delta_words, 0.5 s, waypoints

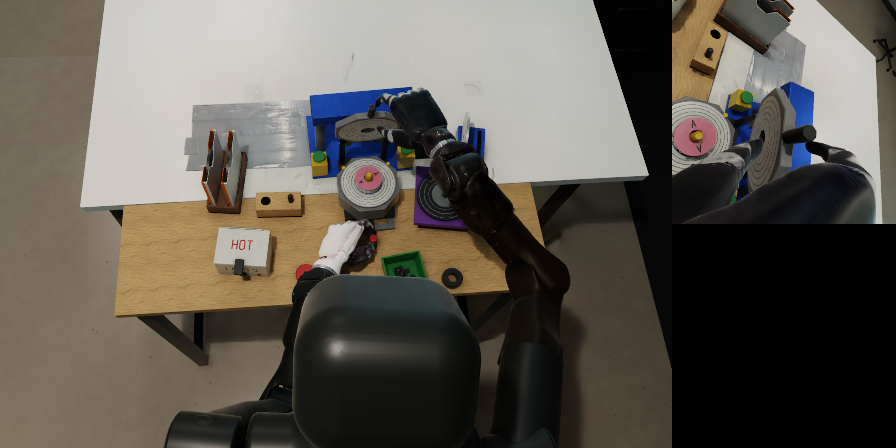R 89 904 609, -61 69 39, -19 -61 77, 35, tips -19 81 182, -20 132 191, -27 87 128, -44 92 126, -64 97 121. L 96 1153 460, 72 67 17, -2 -23 97, 19, tips -2 106 163, -4 150 168, 13 111 115, 30 104 112, 46 110 111. Camera 1180, 1 92 40, 100 -1 0

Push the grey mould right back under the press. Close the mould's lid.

R down 51 near 66 tipaway 5 ccw 1 tipleft 2 open 4i500500500 L tipaway 0 close 19i500500500
